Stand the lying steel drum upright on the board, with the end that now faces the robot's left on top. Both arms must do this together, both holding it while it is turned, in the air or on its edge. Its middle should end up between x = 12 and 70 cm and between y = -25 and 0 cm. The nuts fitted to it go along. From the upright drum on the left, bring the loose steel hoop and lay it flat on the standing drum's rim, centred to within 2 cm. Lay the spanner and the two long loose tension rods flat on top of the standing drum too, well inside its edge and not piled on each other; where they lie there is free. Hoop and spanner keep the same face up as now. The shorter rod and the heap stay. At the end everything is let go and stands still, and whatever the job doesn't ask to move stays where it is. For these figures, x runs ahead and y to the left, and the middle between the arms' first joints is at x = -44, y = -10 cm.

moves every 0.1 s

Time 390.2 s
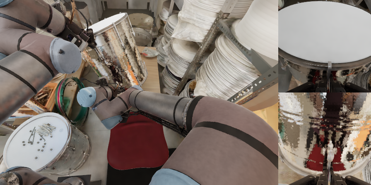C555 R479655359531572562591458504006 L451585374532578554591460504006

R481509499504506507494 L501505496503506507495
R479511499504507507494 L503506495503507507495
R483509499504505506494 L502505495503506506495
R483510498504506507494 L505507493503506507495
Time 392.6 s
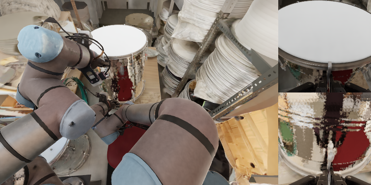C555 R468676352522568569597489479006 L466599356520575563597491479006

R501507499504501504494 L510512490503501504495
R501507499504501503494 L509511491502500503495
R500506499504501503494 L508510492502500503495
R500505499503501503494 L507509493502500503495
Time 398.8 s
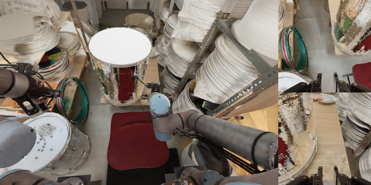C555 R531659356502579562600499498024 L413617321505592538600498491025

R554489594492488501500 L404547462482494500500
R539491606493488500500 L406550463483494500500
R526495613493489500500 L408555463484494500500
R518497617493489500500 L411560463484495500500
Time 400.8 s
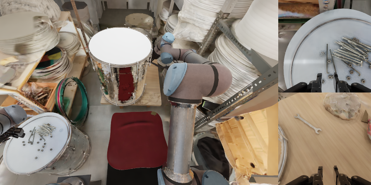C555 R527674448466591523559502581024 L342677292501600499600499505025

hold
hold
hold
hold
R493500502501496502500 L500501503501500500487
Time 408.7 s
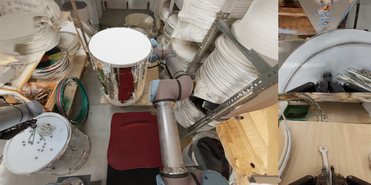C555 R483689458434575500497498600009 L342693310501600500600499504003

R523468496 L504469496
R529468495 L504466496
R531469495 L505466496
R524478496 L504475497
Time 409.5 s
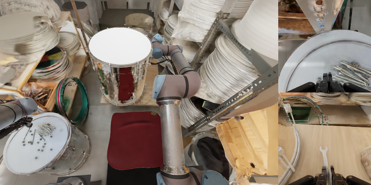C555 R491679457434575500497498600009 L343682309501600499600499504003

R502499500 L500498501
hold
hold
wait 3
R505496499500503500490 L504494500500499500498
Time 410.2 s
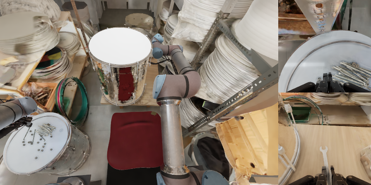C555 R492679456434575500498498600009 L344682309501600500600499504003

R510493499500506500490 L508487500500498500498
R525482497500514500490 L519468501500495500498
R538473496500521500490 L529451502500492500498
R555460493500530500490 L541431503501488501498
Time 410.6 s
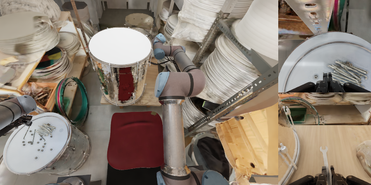C555 R497675456434575506507499600009 L347675309501600500600499508003

R568450490500538500490 L550415504501486501498
R573438486500543500491 L556404503501484501498
R575429483500547500490 L560398503501483501498
R569419480500548500491 L562395502501482501498
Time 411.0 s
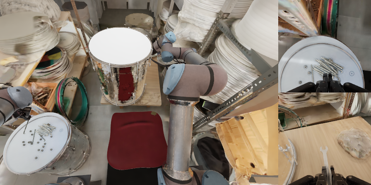C555 R513661453440576527540499592009 L360654311500600501598500521003

R563412478500548500491 L563393502500482501498
R553406476500545500491 L564393503500482501498
R546402475501542501491 L564393504500482501498
R536398473501535501491 L566395511501482501498
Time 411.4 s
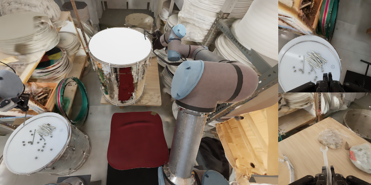C555 R527639448455576547571499571009 L375628312499600501594501535003

R529396471501529501491 L568398517501481500498
R520395469501521500491 L571404529501481500498
R513394466500514500491 L573410538501480500498
R506394464500508500491 L574420552501480501498
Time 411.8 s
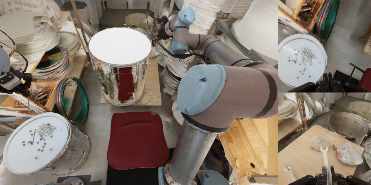C555 R532614441465575555583499555009 L392605319499600502587500550003

R502393464500504500491 L575429562500480501498
R490397459500500500491 L575439573500481501498
R480402454500497500491 L575447580500481501498
R460422446500492501491 L576454585500482501498
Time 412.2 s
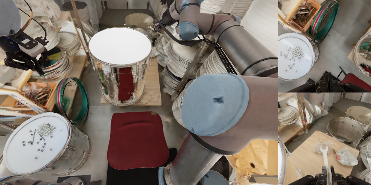C555 R531590432465575556584499554009 L409589335498600501578501563003

R443440440499489501491 L576460588500483501498
R428462437499485501491 L580468588500486501498
R417478435499483501491 L583475588500488501498
R414490436499482501491 L588486585500491500498
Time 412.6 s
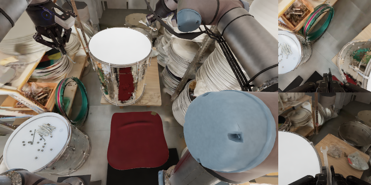C555 R515578417459575551578500563009 L428580357497600501569501572003

R413498438499482501491 L591494583500494500498
R425509447499484501491 L590501578500496500498
R438518456499487501491 L588506573
R458527470499491501491 L569518556
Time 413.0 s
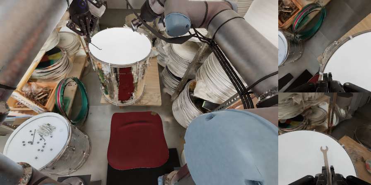C555 R497579404452575544569501573009 L450579376497600501566501575003

R474532482500494501491 L551529540
R485530490500497500491 L531530524
R492525495 L518528514
R496519498 L509522507
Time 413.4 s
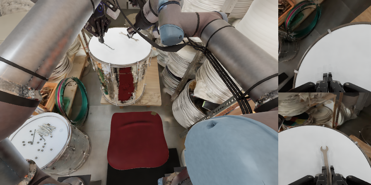C555 R492586401450575543566501575009 L459585383497600501566501575003

R498514499 L504518503
R499509500 L502512501
R499506500 L500508500
R499504500 L500503499
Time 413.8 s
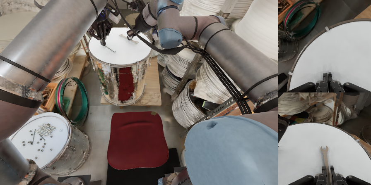C555 R492589401450575543566501575009 L460589384497600501566501575003

R499503500
R499502500
hold
hold
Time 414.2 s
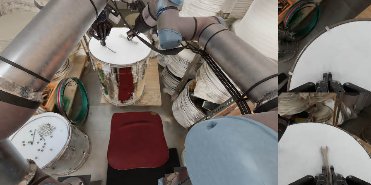C555 R492589400450575543566501575009 L460589384497600501566501575003

hold
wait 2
R500501501500500500515 L500500501500500500516
R500500501500500500515 L500500501500500500516
R500500501500500500515 L500500501500500500516
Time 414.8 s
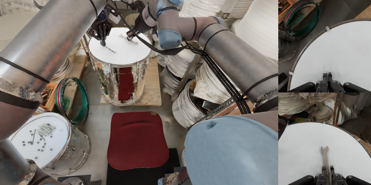C555 R492589401450575543566501575012 L460589384497600501566501575009

R500500500500500500515 L500500501500500500516
R500499500500500500509
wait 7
R500492500 L500493499
R500484500 L500486499
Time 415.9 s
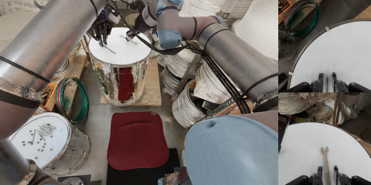C555 R492589401450576542566501575024 L460589384497600501566501575019

R510474492499503500500 L492476493500501500500
R520467484499507500500 L485468486
R542470466497515498500 L465472470500504500500
R562476451496521497500 L449477455500506500500
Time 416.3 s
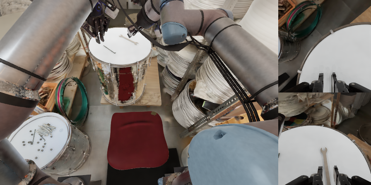C555 R496582397453576544570502572024 L456583381497600501567502574019

R578484438494527497500 L433484441500507499500
R588489429493531496500 L423491431500508499500
R594492424493533496500 L419500425500509499500
R596493421492534496500 L417507422500510499500
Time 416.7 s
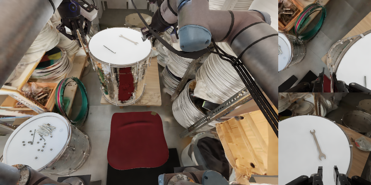C555 R516578381467580550585503553024 L439580366497600501572502570019

R597494420492534496500 L420520420500511499500
R598494419492535496500 L422530419500511499500
R592495424493533496500 L428543420500512499500
R586496428493530496500 L432553421500512499500
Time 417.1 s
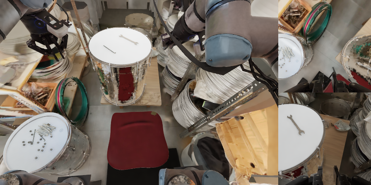C555 R539576362484584552596502527024 L419586347498600501578501563019

R569497442495524497500 L437562423500512499500
R554498454496519497500 L441568424500512499500
R535499470497513498500 L443572425500512499500
R521500482498508499500 L444574425500512500500
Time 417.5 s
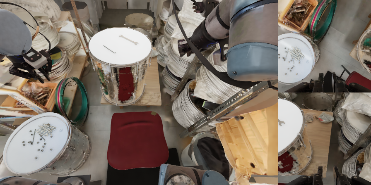C555 R553576350495586550600500510024 L404602329498600501584501555019

R511501490499504499500 L444575427500512500500
R506501495 L444576428500512500500
R503501498 L443578432500512499500
R502501499 L442580436500512499500
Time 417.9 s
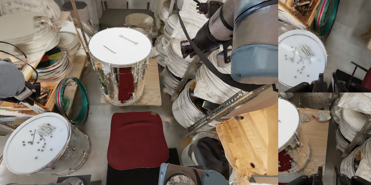C555 R555575349496587550600500507024 L392618314498600500588501547019

L440583442500511499500
L438585448500510499500
L436587455500509499500
L434589461500508500500
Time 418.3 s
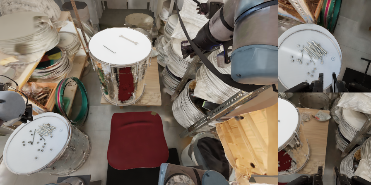C555 R555576349497587550600500507024 L375640300499600500592500538019

L433591468500507500500
L432592473500506500500
L436586478500505500500
L441579481500505500500
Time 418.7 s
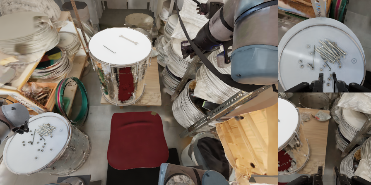C555 R555576348497587550600500507024 L359662293499600500594501533019

L453564485500504500500
L464550489
L477533492
L486520496
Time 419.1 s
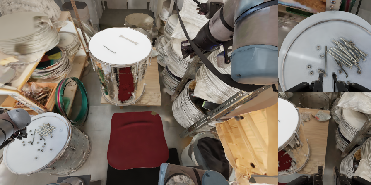C555 R555576349497587550600500507024 L350674291499600500595501531019

L493510498
L497505499
L499502500
hold
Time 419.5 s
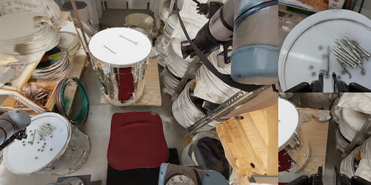C555 R555576349497587550600500507024 L348676290499600500595501530019

hold
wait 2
L500506502500500500493
L500512504500500500493
L501525508500500500493
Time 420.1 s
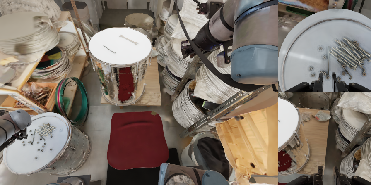C555 R555576349497587550600500507024 L348677290499600500595501530019

L501537512
L501540512
L501540510
L501533507
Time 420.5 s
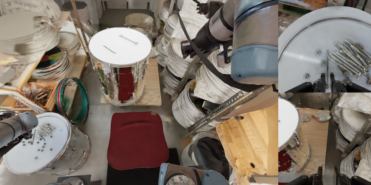C555 R555576349497587550600500507024 L348687293499600500595500530012

L501527504
L500519502
L500514501
L500509501
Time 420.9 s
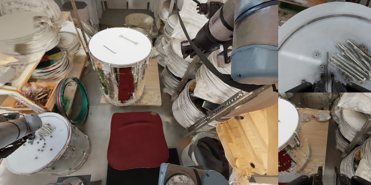C555 R555576349497587550600500507024 L348692294499600500595500530012

L500505501
L500503500
hold
hold
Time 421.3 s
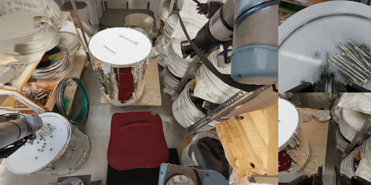C555 R555576349497587550600500507024 L348693294499600500595500530012

hold
hold
L500500500500500500489
L500500501500500500489
L500500501500500500489
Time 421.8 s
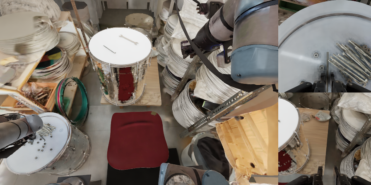C555 R555576349497587550600500507024 L348693294499600500595500530008

hold
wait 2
L500494500
L500489500
L502478498
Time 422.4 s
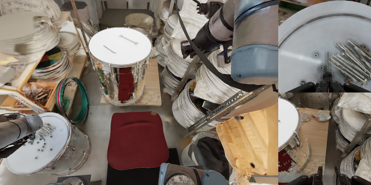C555 R555576349497587550600500507024 L348693294500600500595500530003

L504469497
L505467496
L506467495
L504475496
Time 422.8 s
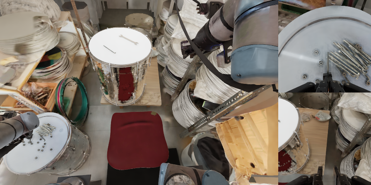C555 R555576349497587550600500507024 L349685293500600500595500530003

L503483497
L501490498
L501495499
L500497499
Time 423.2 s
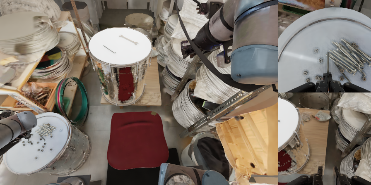C555 R555576349497587550600500507024 L350682292500600500595500530003

hold
hold
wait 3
L503494502
L507487504500499500498
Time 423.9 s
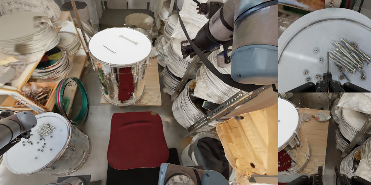C555 R555576349497587550600500507024 L350681292499600500595500530003

L516469508500497500498
L525453512500495500498
L535433517500492500498
L543417520500490500498
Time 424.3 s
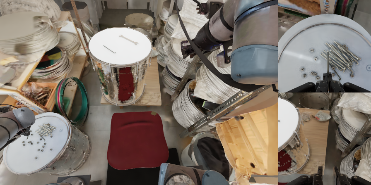C555 R555576349497587550600500507024 L355671295499600500594500534003

L548406523500489500498
L552399524501488501498
L554396524501488501498
L555394524501488501498
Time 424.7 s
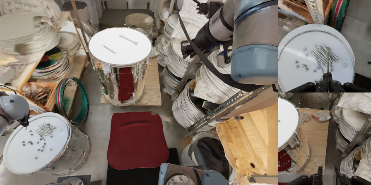C555 R555576349497587550600500507024 L367648301499600501590501543003

L556395525500488501498
L557395526500488501498
L561399530500488501498
L564402534500488501498
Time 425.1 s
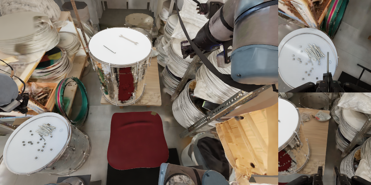C555 R555576349497587550600500507024 L379626307498600501586501551003

L570409540501488501498
L574415545501488501498
L579424551501488501498
L582432556500488500498
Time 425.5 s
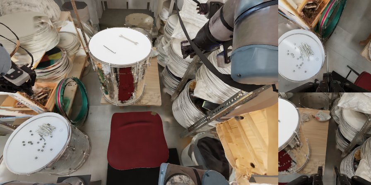C555 R555576349497587550600500507024 L398602319497600501580501560003

L586441561500488500498
L588449565500489500498
L590456568500489501498
L592460570500489501498
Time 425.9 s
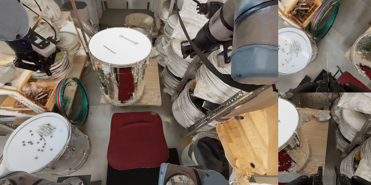C555 R555576349497587550600500507024 L415590332497600501574501567003

L593465572500490501498
L594469573500490501498
L595477574500492501498
L596483575500493501498
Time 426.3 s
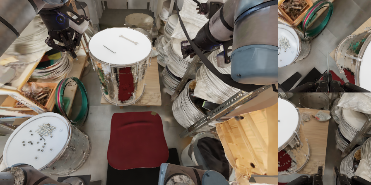C555 R555576349497587550600500507024 L440581351496600501568502573003

L596493575500495500498
L597500575500497500498
L592506572
L588510569
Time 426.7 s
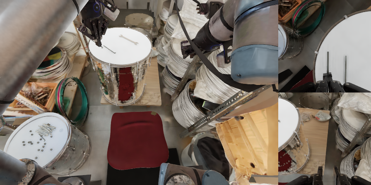C555 R555576349497587550600500507024 L463579369496600501566502575003

L568521552
L549531537
L530531522
L517528512
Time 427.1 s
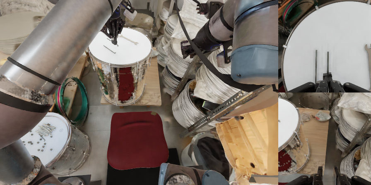C555 R555576349497587550600500507024 L476585380496600501565501576003

L509523506
L505518503
L503512501
L502508500
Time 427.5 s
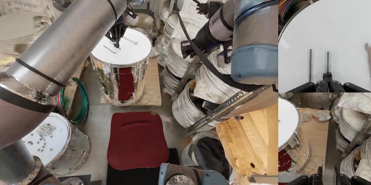C555 R555576349497587550600500507024 L477589381496600501565502576003

L502504499
L501502499
hold
hold
